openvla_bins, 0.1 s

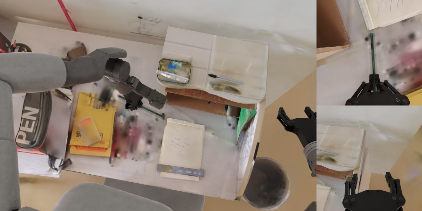R 377 16 890, -3 -62 78, 100 -2 3, 66. L -66 -3 1118, 24 40 88, -42 86 -28, 4. Camera 1105, 0 -26 -97

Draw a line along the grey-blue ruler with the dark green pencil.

115 132 131 119 118 112 193 122 139 122 120 120 106 0
